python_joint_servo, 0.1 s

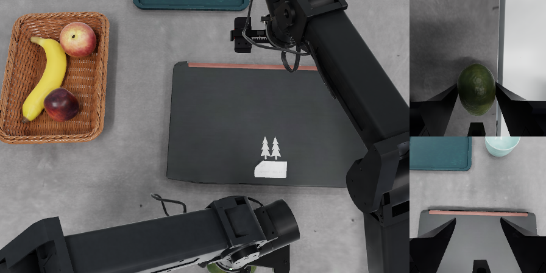R joints 19 130 128 -61 9 17, 522 -151 134, 45 0 -89, 0 -100 0, 84. L joints -70 116 85 -55 0 26, 136 -61 26, 0 -6 -100, -100 8 -1, 62. Camera -3 -4 848, 42 -2 -91, -1 -100 1
right.servo_j([0.338, 2.267, 2.236, -1.069, 0.162, 0.300])
right.gripper.move(0.084)
left.servo_j([-1.222, 2.026, 1.492, -0.968, 0.002, 0.448])
left.gripper.move(0.062)

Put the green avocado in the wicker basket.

left.servo_j([-1.222, 2.026, 1.491, -0.966, 0.002, 0.450])
left.gripper.move(0.045)
